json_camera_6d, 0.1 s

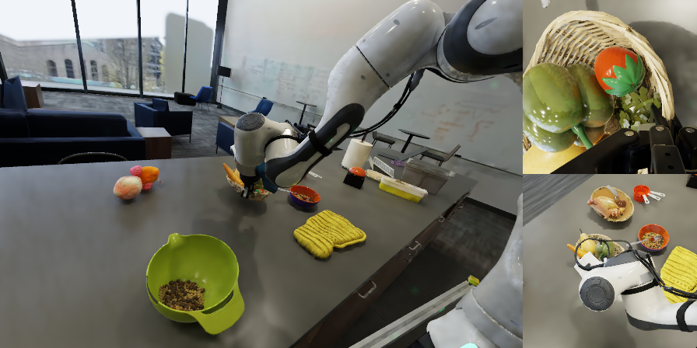R -41 72 768, -6 57 82, -29 77 -56, 5. Camera 476, 21 -88 -42
{"arm": {"position": [-0.041, 0.072, 0.768], "rotation": [0.954, 0.275, -0.122, -0.294, 0.774, -0.561], "gripper": 0.005}}

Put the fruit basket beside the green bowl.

{"arm": {"position": [-0.043, 0.072, 0.768], "rotation": [0.954, 0.277, -0.119, -0.295, 0.774, -0.560], "gripper": 0.000}}
